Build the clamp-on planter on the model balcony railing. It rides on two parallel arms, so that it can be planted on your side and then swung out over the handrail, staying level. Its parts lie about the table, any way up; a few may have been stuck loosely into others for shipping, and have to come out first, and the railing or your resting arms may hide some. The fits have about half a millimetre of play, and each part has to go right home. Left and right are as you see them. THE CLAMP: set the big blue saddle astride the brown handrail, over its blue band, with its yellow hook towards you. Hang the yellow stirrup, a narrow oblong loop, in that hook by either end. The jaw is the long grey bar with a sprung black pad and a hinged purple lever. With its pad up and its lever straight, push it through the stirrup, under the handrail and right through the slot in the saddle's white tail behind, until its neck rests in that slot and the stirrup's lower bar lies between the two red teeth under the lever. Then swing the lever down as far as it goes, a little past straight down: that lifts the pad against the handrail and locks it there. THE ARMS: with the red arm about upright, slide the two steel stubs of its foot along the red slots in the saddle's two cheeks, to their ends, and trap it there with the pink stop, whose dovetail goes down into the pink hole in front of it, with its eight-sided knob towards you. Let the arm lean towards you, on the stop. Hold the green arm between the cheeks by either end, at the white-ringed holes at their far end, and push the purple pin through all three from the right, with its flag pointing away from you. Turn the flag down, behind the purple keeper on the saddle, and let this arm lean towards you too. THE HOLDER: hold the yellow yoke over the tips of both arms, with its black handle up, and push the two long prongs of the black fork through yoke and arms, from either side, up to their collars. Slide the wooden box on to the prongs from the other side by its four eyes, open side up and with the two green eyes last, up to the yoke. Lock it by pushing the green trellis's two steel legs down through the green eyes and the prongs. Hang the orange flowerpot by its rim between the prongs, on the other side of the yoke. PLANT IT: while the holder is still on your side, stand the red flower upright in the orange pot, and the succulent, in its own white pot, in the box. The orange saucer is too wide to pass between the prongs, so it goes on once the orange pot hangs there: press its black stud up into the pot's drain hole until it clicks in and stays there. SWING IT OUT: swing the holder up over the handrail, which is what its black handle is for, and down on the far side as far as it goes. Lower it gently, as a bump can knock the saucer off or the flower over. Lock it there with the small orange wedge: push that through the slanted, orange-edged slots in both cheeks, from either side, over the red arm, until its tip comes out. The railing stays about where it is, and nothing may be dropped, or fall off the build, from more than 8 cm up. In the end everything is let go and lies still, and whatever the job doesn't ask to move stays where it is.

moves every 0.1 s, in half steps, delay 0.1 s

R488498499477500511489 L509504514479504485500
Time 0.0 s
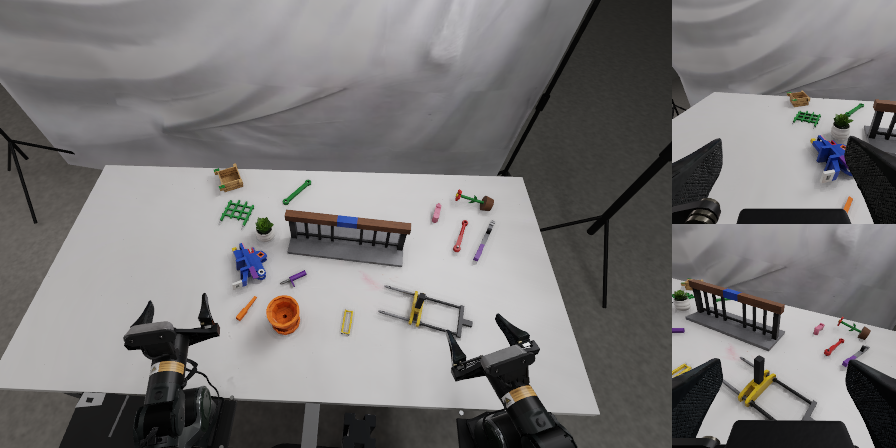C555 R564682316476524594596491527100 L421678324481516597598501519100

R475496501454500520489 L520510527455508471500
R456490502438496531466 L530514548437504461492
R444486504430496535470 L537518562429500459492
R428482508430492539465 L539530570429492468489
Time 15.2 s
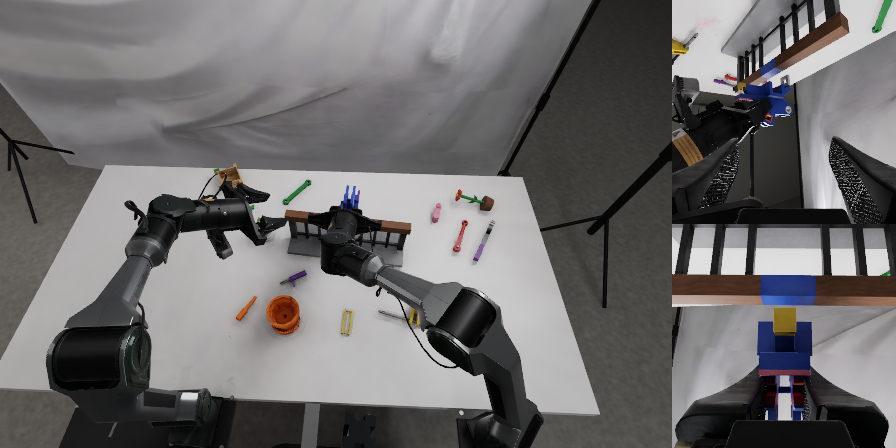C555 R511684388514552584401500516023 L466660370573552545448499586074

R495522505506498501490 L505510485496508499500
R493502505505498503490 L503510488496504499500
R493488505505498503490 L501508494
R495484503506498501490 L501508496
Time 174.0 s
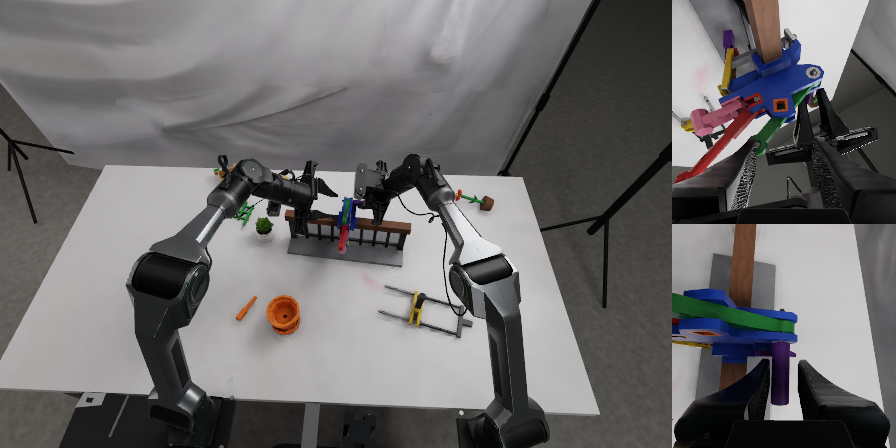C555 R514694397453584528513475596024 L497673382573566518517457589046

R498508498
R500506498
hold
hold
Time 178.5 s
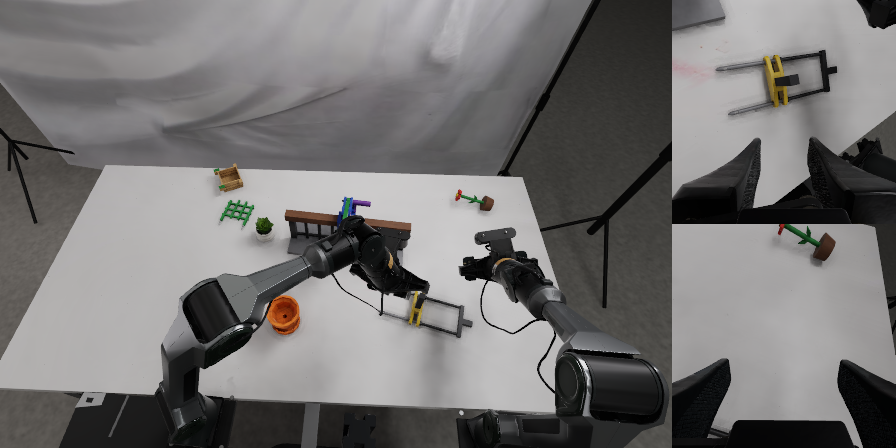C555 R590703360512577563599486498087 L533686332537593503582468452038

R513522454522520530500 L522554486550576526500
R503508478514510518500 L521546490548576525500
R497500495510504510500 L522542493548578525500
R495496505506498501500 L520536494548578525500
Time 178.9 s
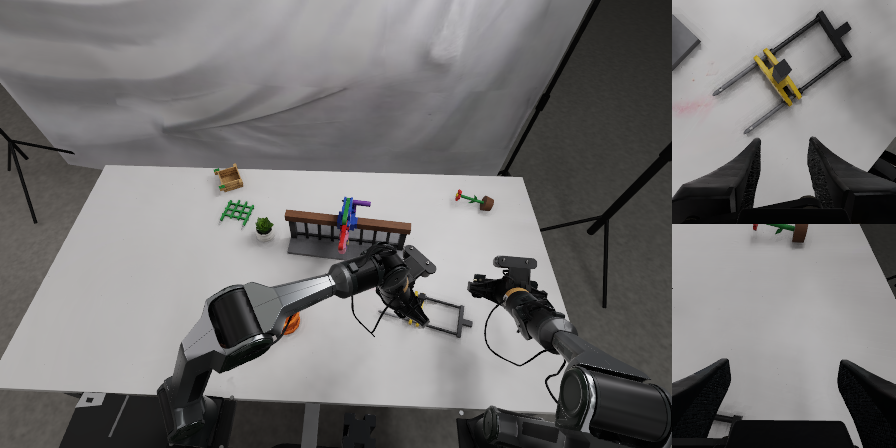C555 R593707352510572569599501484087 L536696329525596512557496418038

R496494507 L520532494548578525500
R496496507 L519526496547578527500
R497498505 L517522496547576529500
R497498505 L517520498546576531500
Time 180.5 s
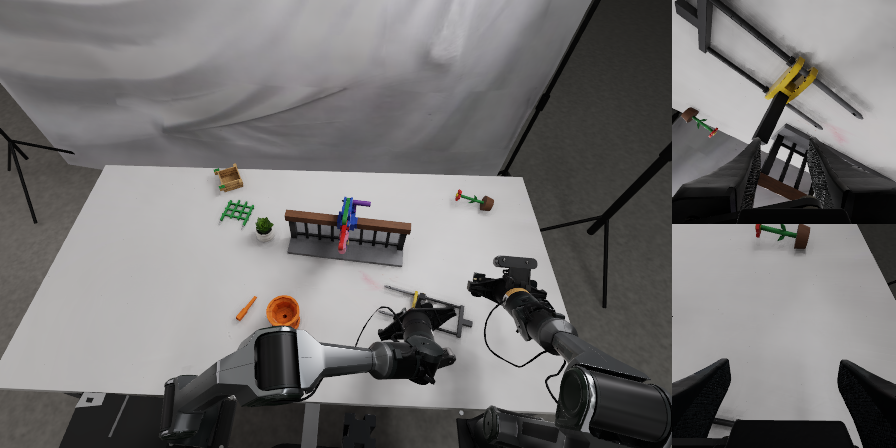C555 R593706353509570570599502485087 L545703332519568570409539487038

L518494504552558553500
L516494502545550547500
L515496499540542540500
L509498498527526527500
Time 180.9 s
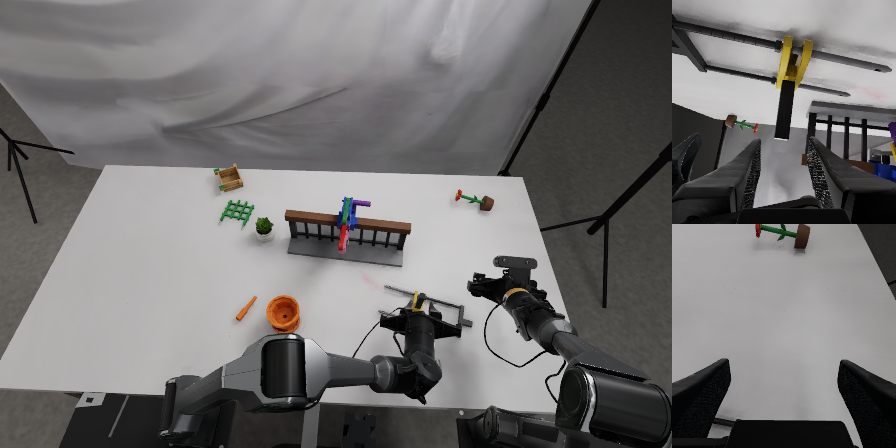C555 R593706353509570570599502485087 L548702333526555580403513522038

L503500497515516516500
L499502496506508510500
L495504495505504507500
L497504493503504507500
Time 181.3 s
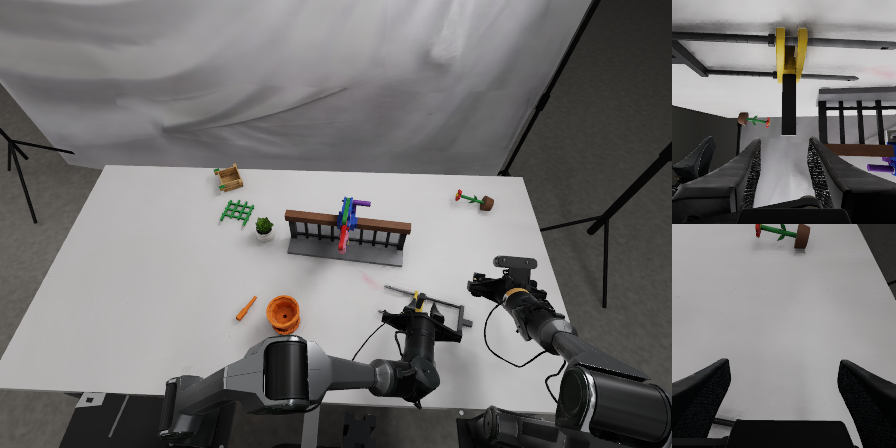C555 R593706353509570570599502485087 L549702333529551581405505530038

L495504495503504505500
L497502495
L499500496
L500496498
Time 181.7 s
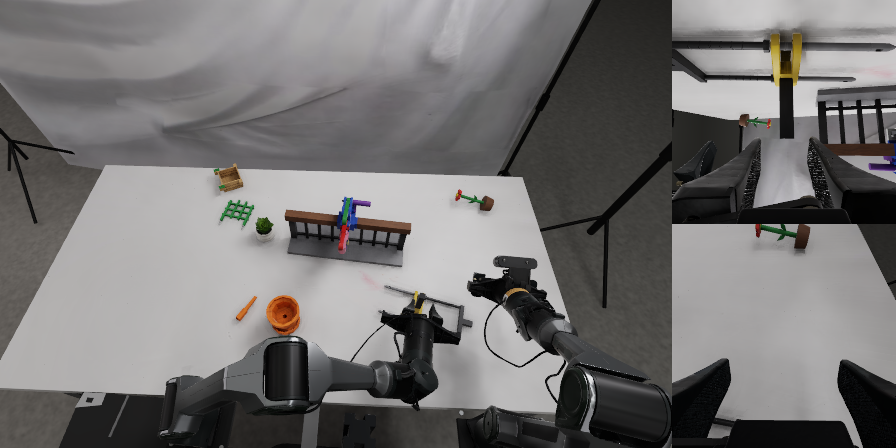C555 R593706353509570570599502485087 L549703332529551581405502532038

hold
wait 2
L503506515
L506512528
L507518534
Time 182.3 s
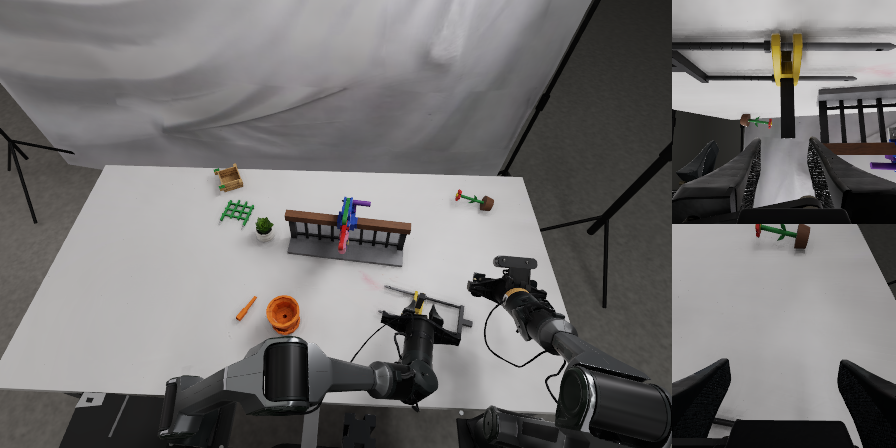C555 R593706353509570570599502485087 L549703332529550582406501533038

L509522535496500499500
L511518531
L513514523
L514512522
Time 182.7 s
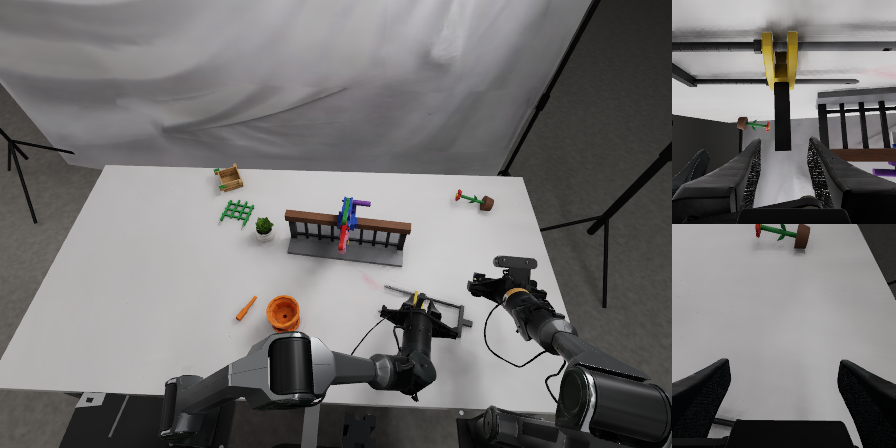C555 R593706353509570570599502485087 L549705337528551581405501532038

L512512521
L512512521
L512510521
L511508515500500500462
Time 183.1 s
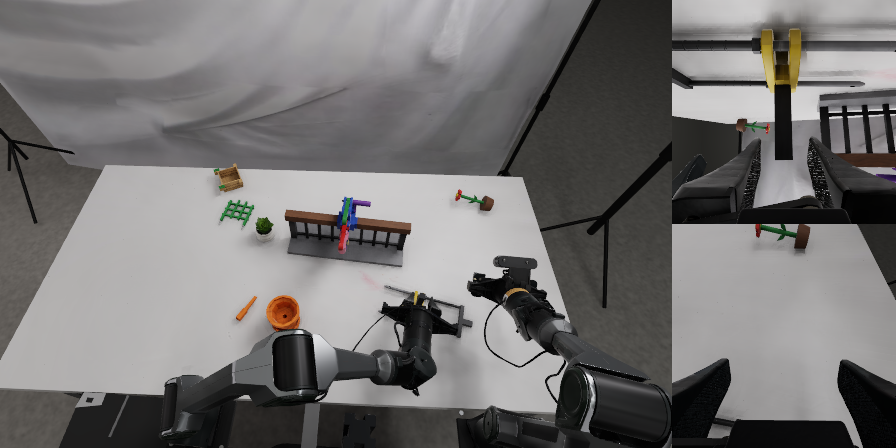C555 R593706353509570570599502485087 L550707339529551581405502532038

L510506510500500500462
L508504508498500500477
L505502507498500498487
L505502507498500498487
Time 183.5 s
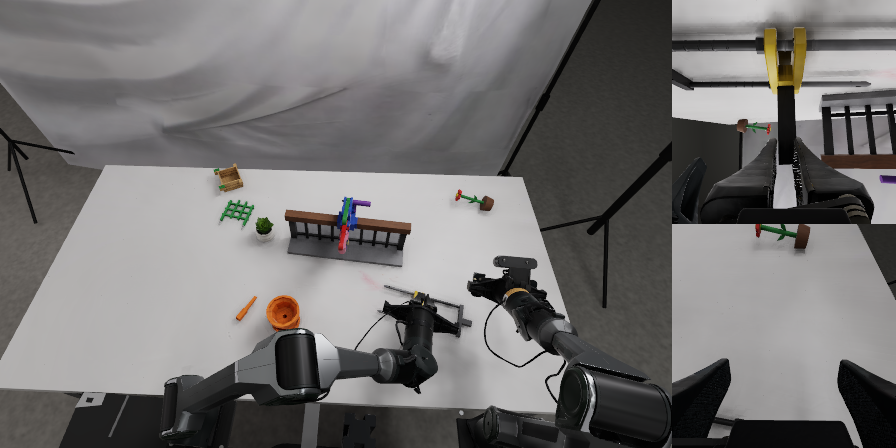C555 R593706353509570570599502485087 L551707340529551581406501533014

L503504507498500498487
L503502507
L503502505
L503502503
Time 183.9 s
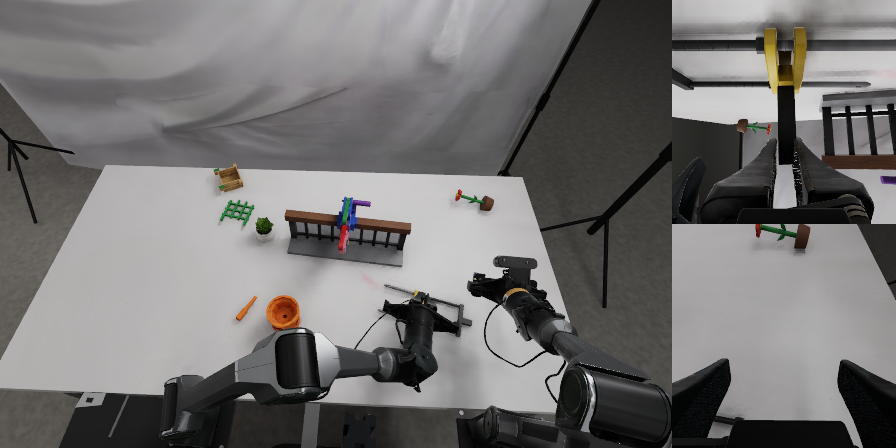C555 R593706353509570570599502485087 L551707340529551581406501533014

hold
hold
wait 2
R489504502 L500482498
R477510503 L500460498
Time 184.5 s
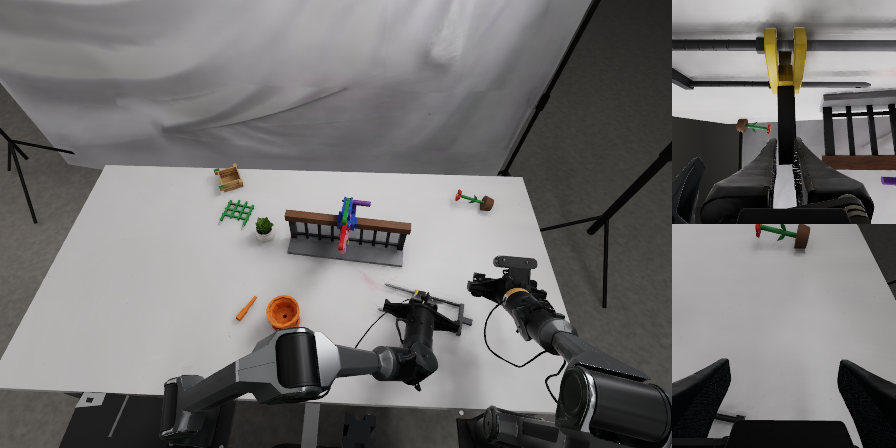C555 R593706353509570570599502485087 L551707341529551581406502533014

R468516505 L485454519500494500490
R465518502 L473450539500486498490
R475514501 L475458539501486496490
R479512501 L472462541502484498490
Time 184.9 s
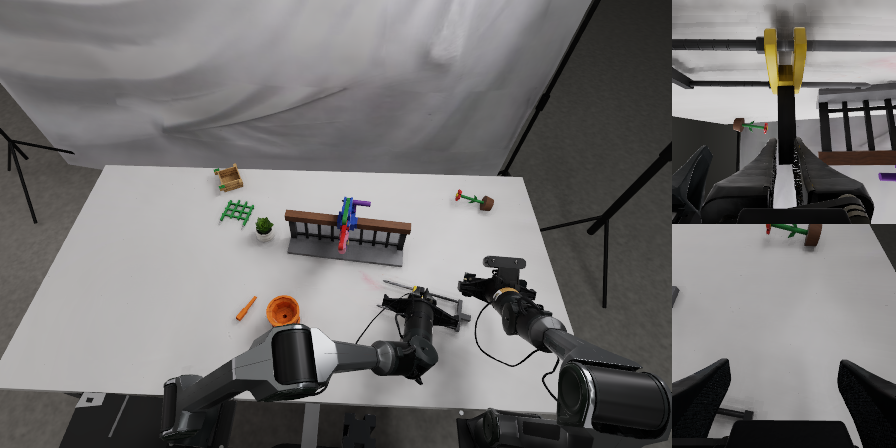C555 R587708354509570571599502486087 L550705344527552581405501531014

R477512501 L473462537502484498490
R477512501 L474462535502486498490
R480512499 L474466531502486498490
R488510499 L481468522503490497490
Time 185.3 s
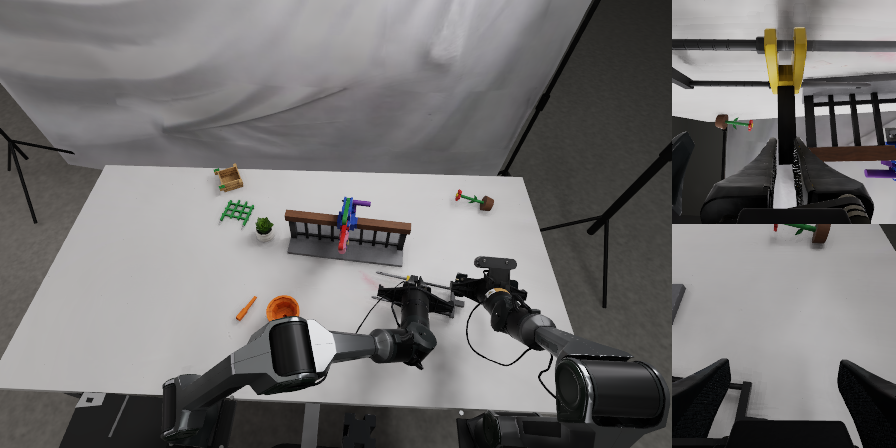C555 R584710354509570571599502485087 L546703350522552582403500525014

R495506497 L484468517503490497490
R498504498 L486470515503492497490
R501502496 L486468515503492497490
R501502496 L484468517502492498490
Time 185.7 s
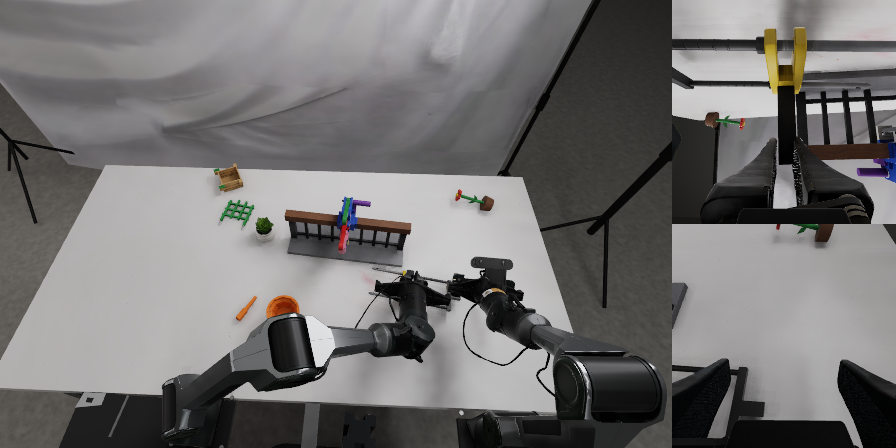C555 R583710355509570571599502485087 L545702352519552583402501522014

R501502496 L484468517502490498490
L484468517502490498490
L487470511503492497490
L490474508503494497490
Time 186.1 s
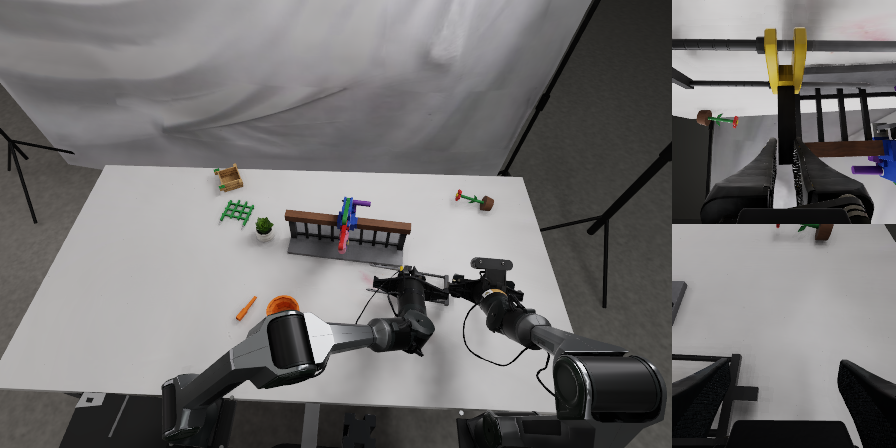C555 R583711354509570570599502485087 L543701355517552584402500519014

L491476502
L493476503
L494476501
L494476501
L494480501
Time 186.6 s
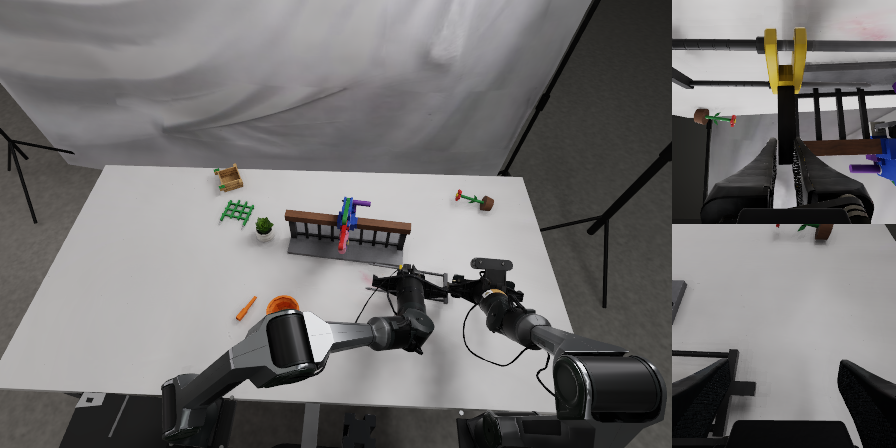C555 R583711354509571570599502485087 L543700355516552584402501519014

L496486501
L498494500
hold
hold
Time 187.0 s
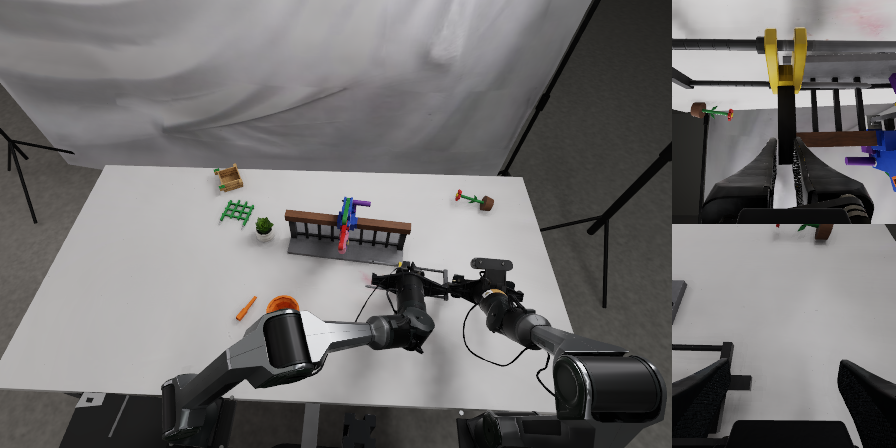C555 R583711354509571570599502485087 L542698356515551585402501517014

hold
R487508503502500502500
R476516505503500505500
R468522507503500507500
R468526507503502507500
R478520505
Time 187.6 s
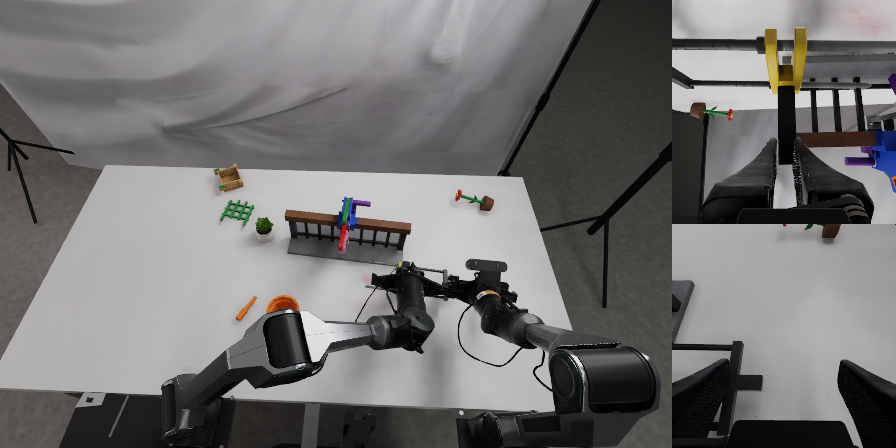C555 R579713355507570571599504486087 L542698356515551585401501517014

R485522505
R489524504
R491526504
R493520503
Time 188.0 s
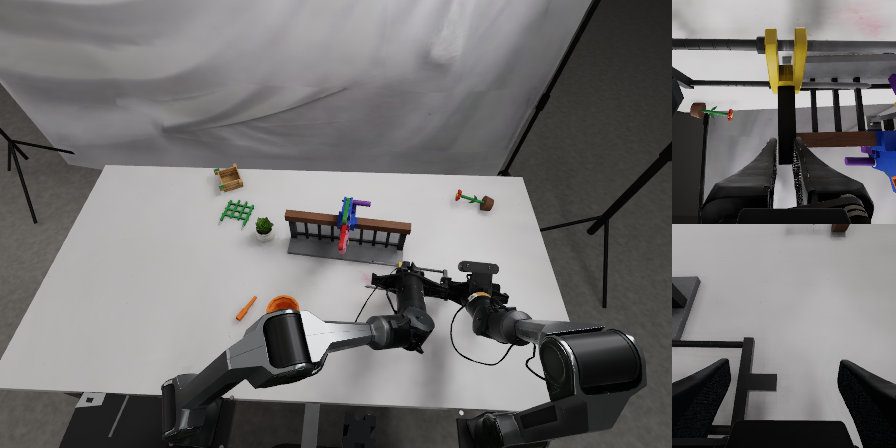C555 R576716356507569572599505486087 L542698356515551585401501517014

R498518502
R498518500
R498522500
R496522499
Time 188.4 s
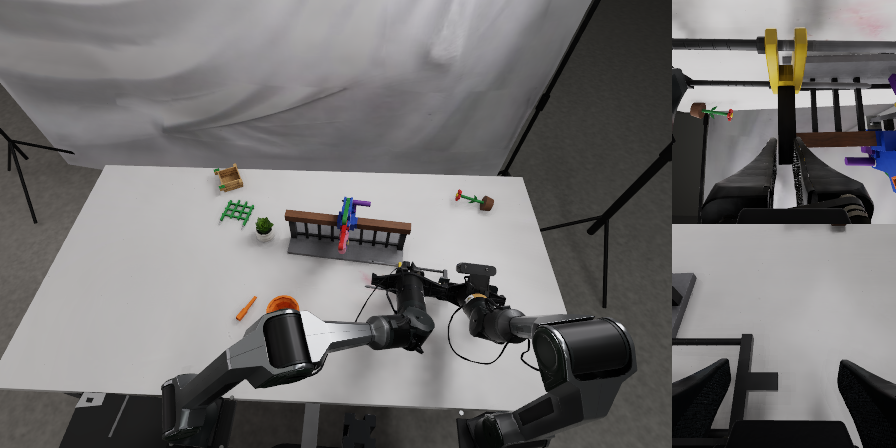C555 R576718356508569572599506484087 L542698356515551585401501517014

R498520502
R498512502
R498508502
R498506500498498500460
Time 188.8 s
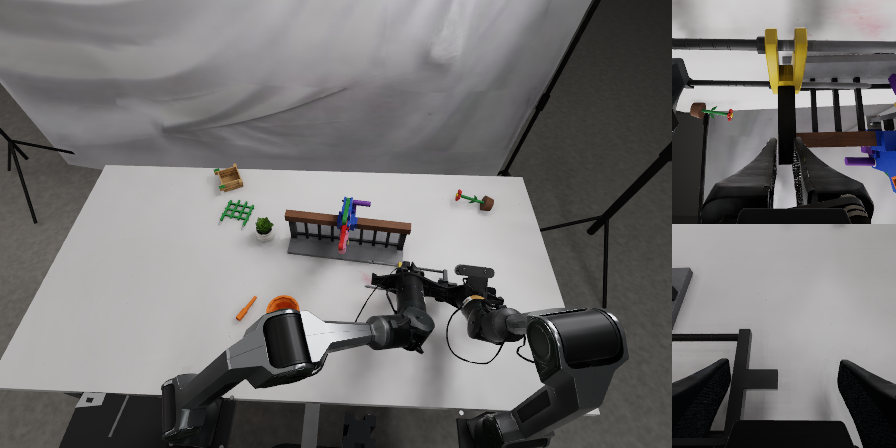C555 R576720356508569572599506484087 L542698356515551585401501517014

R498506500498498500460
R498506500498498500460
R506506499498502500466 L493498503
R513506499498504502478 L489498504503496505490
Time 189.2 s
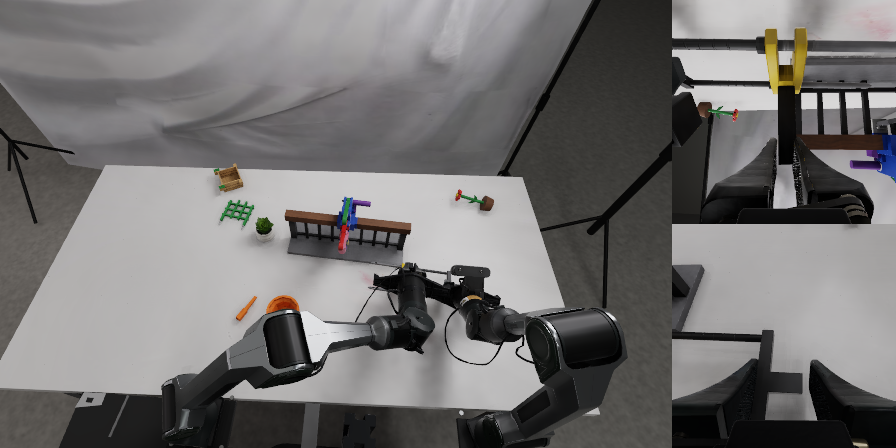C555 R573720356505569572599506488037 L544698355518552584402504519014

R515506499498506502487 L487498505503496507490
R515506499498506502487 L487498505503496507490
R515506497498506500487 L487500505503496507490
R517506498498506500490 L487500505503496507490
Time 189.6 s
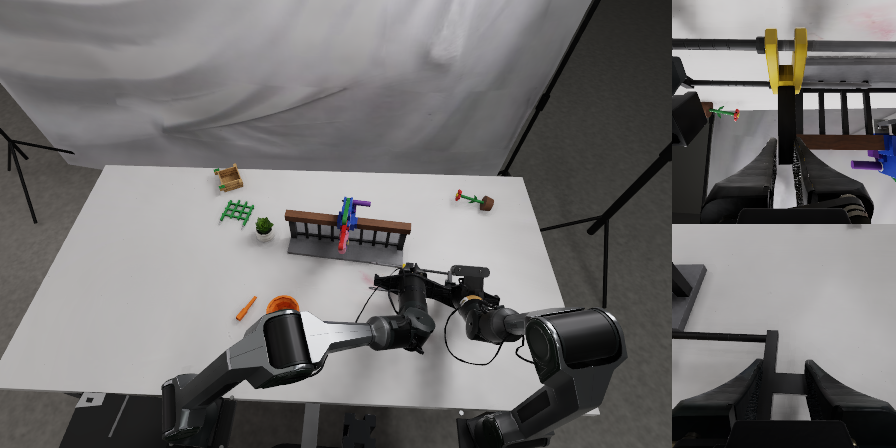C555 R572720356504569572599506489033 L544698355518552584402504519014

R515506497498506500490 L487500505503496507490
R517506498498506502490 L487500503503496507490
R515506497498506502490 L487500505503496507490
R515506497498506500490 L488500506503496507490
R517506498498508500490 L488500506503498505490
R517506498498508500490 L488500506503498505490
R517506498498506500490 L489500504
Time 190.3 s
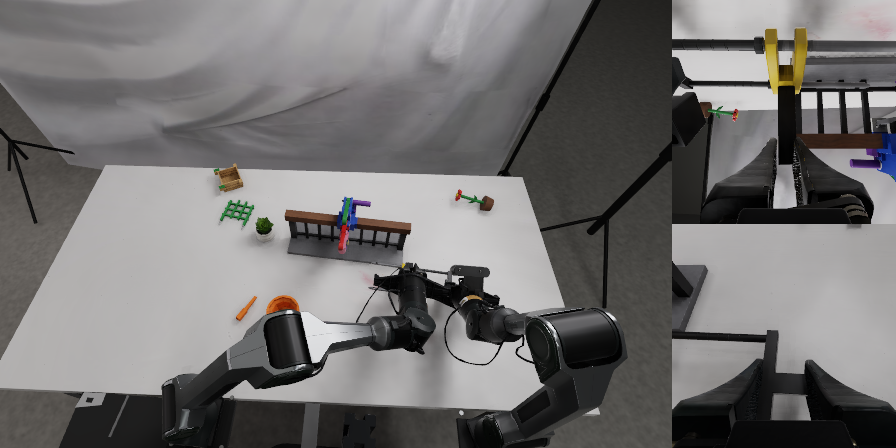C555 R573720356504569572599506488033 L543698355517551584402503518014

R513506499
R509506498 L504502499
R507506497 L506502499
R504504499 L504500499
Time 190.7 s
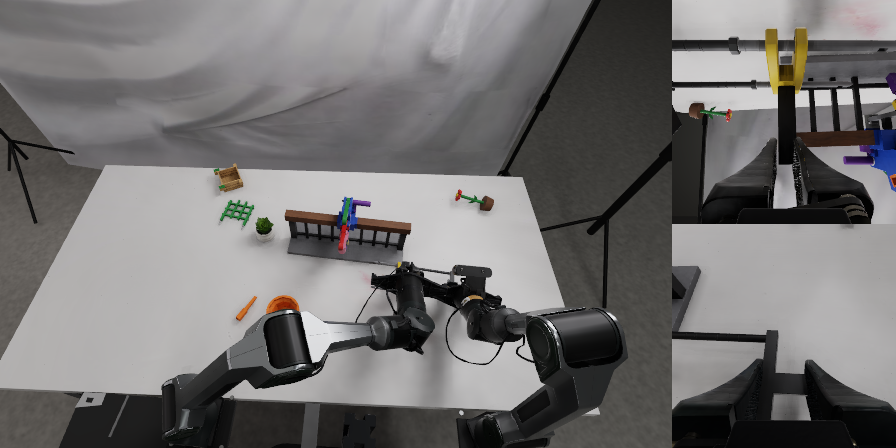C555 R574720356506569572599506487033 L542698356515551585401500517014

R502504498 L505500497
L503500497
L504498499
L504496499
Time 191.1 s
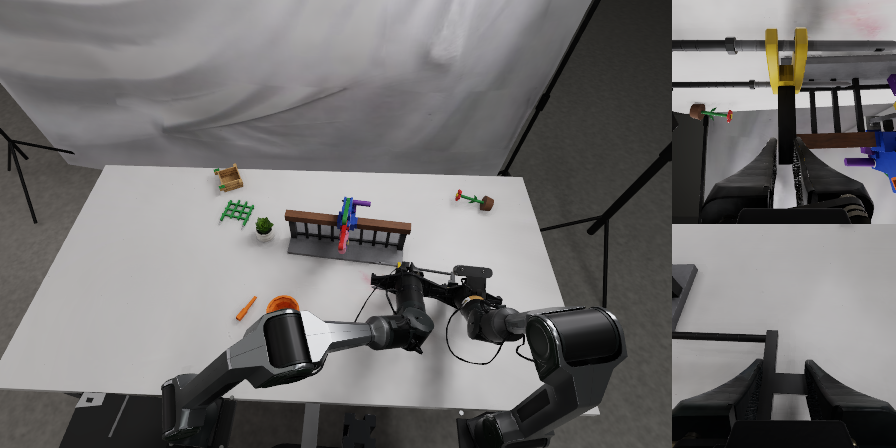C555 R575721356506569572599506486033 L542698356515551585401501517014

L504496499
L504496499
L502496500
L502498498
L502498498
L502498500
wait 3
R509498498 L494498501
R517498496 L487498503
R528498494 L479498503
R534498493 L472498504
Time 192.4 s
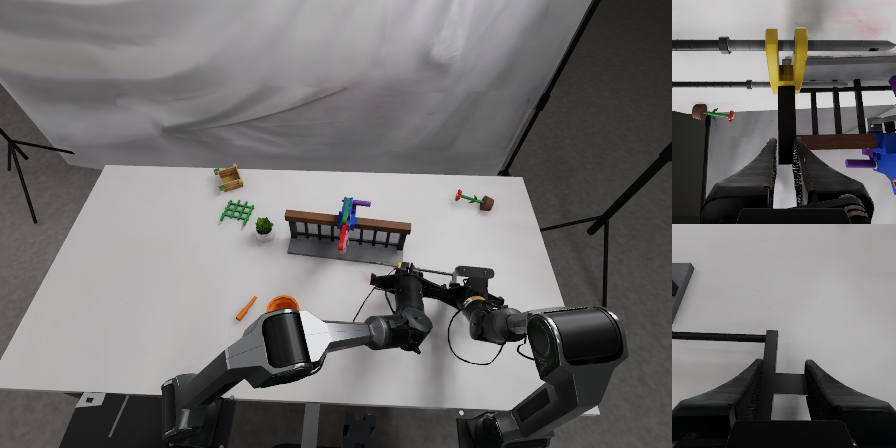C555 R576721355506570572599506486033 L541698356516551584402501518014

R534496493 L472498506
R536494494 L468502507
R539494492 L459502511501494504490
R541496493 L451500518501490506490
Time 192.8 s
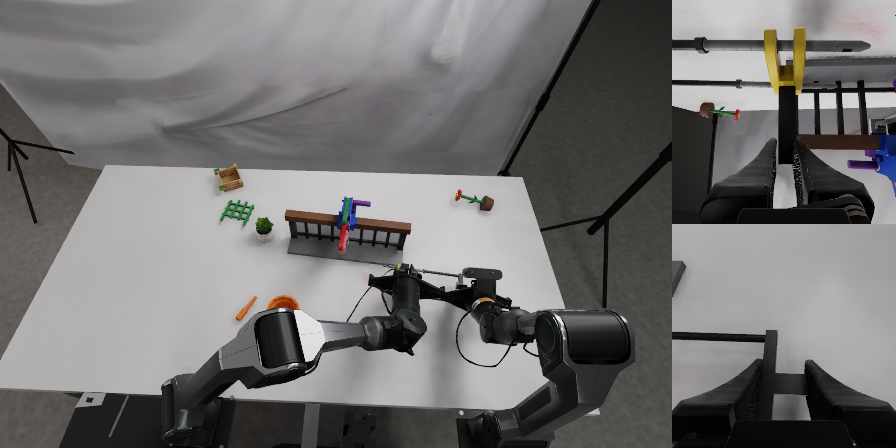C555 R580721355504569572599505489033 L542698354522551583403505523014

R541498491500508502490 L443500524502486509490
R537498492500510502490 L440500528504484509490
R539500492498512502490 L433500532504482509490
R543500491498514502490 L429500533506480512490
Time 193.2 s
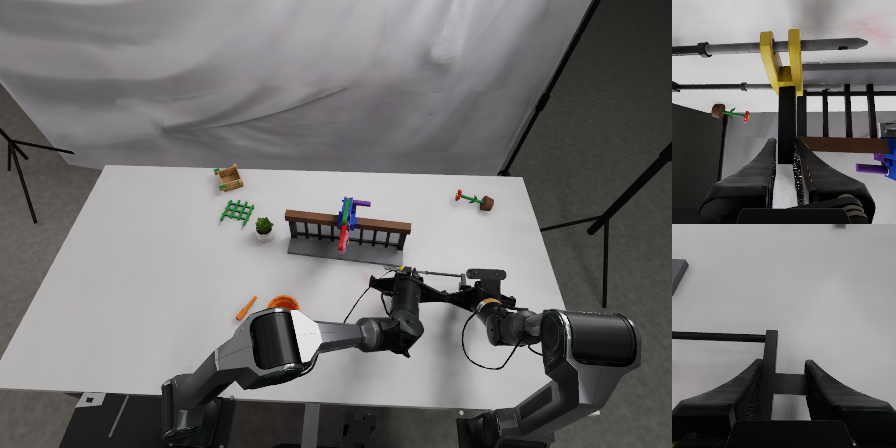C555 R581721355502569573600505493033 L543698352526552581404507527015

R547500490497514503490 L426498537506478512490
R552502489497516503490 L421498540506476512490
R548502488497518503490 L419498541505474513490
R543504489497518503490 L417498543507472514490
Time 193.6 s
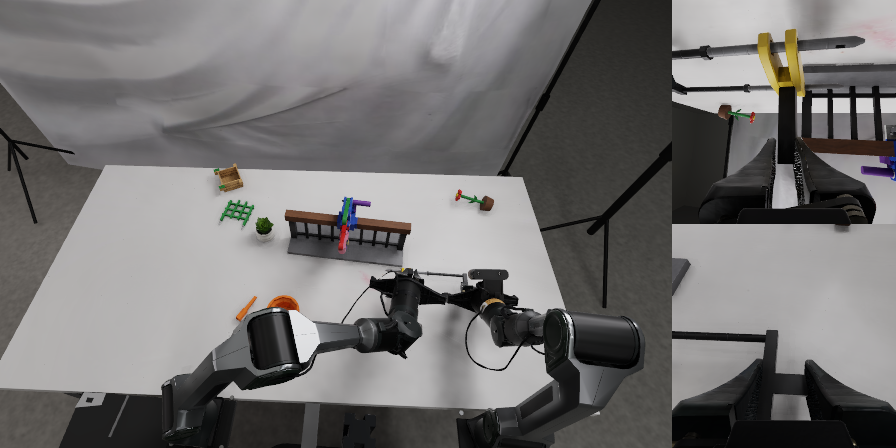C555 R582720354500568573600504496033 L544698351530553580405508530015

R543504489497520503490 L416498545507472514490
R543504489495520503490 L416498545507472514490
R541504489495520503490 L414498546507470514490
R541506489495520503490 L416498546507470514490
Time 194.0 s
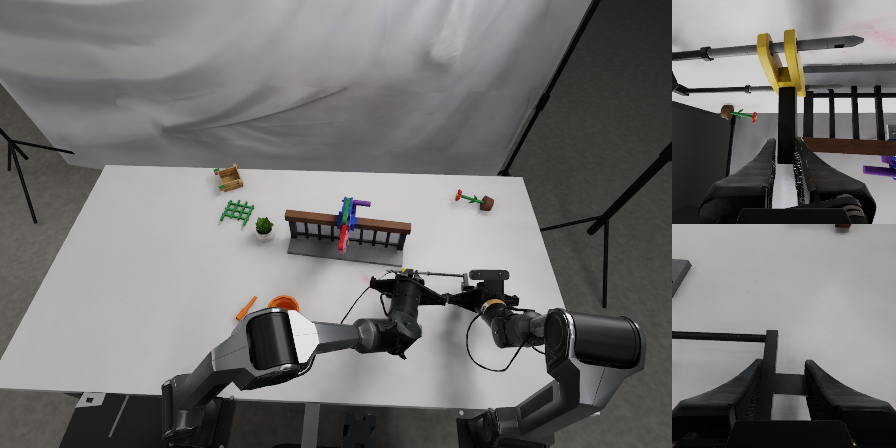C555 R582720354500568574600504496033 L544698351530553580405508531015

R543506489495520503490 L416498546507470514490
R543504489495520503490 L416498546507470514490
R541504489495520503490 L416498546507470514490
R528506492495520503490 L429498543507470514490
R515506495495520503490 L444498541507470514490
R507504497495520505490 L459498538506470512490
R503506497495518505490 L472498533506472510490
R498506498493514505490 L482500527504476509490
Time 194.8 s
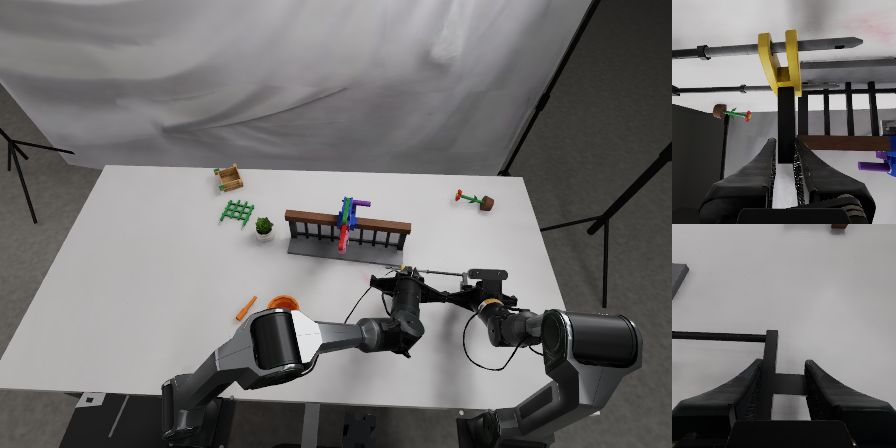C555 R582720355503567574600505492033 L543698353525552582404505526015

R498506498493510503490 L483502519503482507490
R501504496494506501490 L489504512501486506490
R503504497496504501490 L494504507501490504490
R502504498 L501502506501492504490
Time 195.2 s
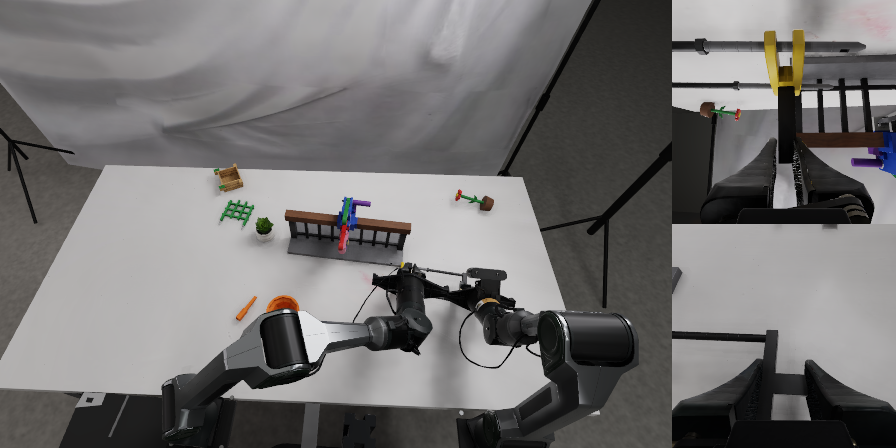C555 R582720355505568573599506487033 L543697355519551584402503521014

L503502503500492502490
L506504501500494502490
L508504500
L506504499
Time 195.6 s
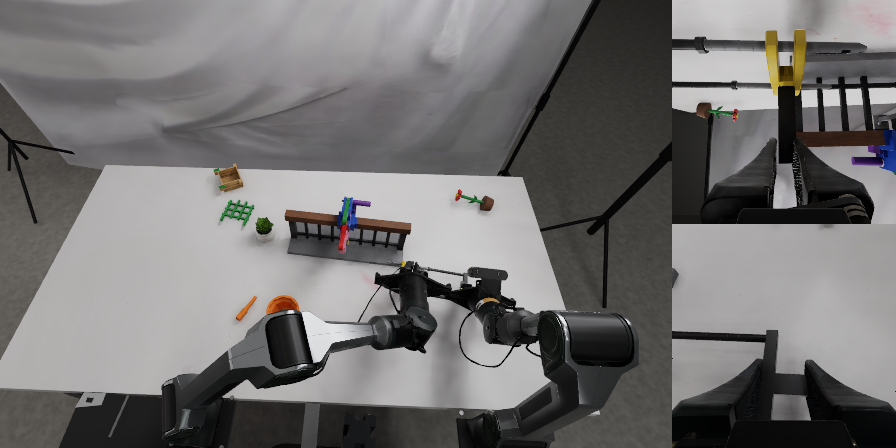C555 R582721355506569572599507485033 L544697356517551584402501519014

L504502499
L503502497500498500518
L503502497500498500517
L503502497500498500513
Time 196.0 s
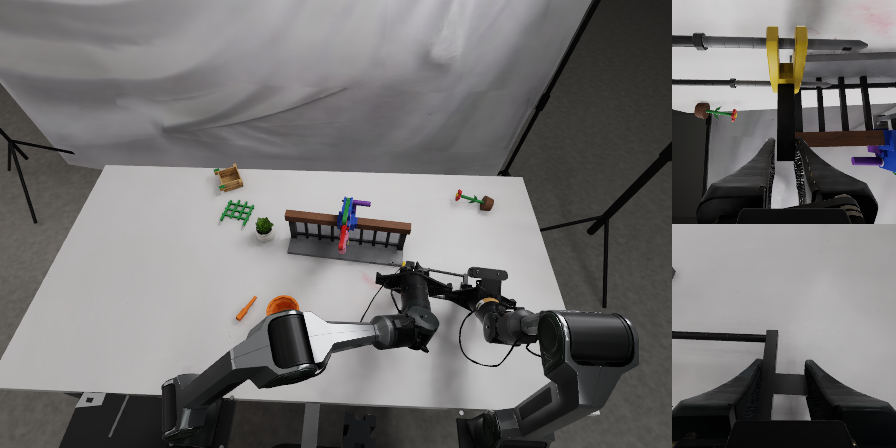C555 R582722354506570571599506485033 L545697356516551585402501517023

R499492506 L505510495
R498490508506502501490 L505514495
R500490508506502501490 L503514495
R499490506 L501514496
